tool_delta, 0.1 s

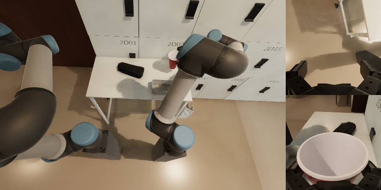R 245 750 706, -88 45 -12, -12 2 99, 85. L -565 664 508, 2 100 8, 96 0 -28, 85. Camera 929, 2 88 47, 100 -2 0

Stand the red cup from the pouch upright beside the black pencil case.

R549479615500500499500 L500500500500500500501
